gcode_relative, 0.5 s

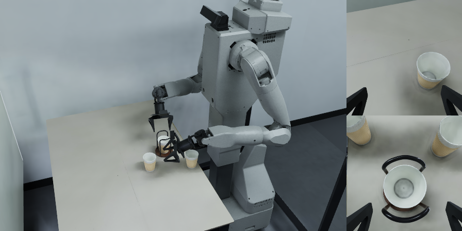R 412 -5 142, 9 60 -80, 99 -9 5, 89. L 465 220 153, 85 -24 -47, -29 -96 -4, 89. Camera 882 1502 1317, -28 -78 -56, -94 34 0

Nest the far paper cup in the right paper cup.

T1 G91 G1 X5.5 Y-89.1 Z18.7 A11.4 B0.5 C0.0 S90.0
T2 G91 G1 X20.7 Y-31.5 Z-3.1 A2.1 B7.8 C-20.5 S88.9
